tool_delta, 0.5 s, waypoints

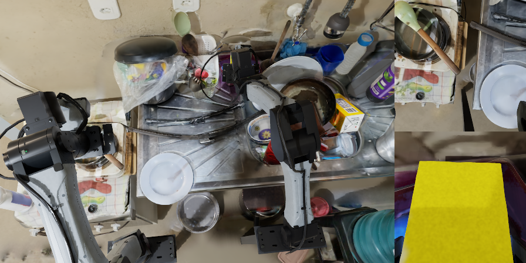R 148 831 619, 5 66 75, 100 -2 -4, 83. L -272 600 235, -7 90 42, 99 0 17, 98. Camera 884, -1 92 40, 100 1 0

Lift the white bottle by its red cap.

R508502433501503502501 L482439509512511487493
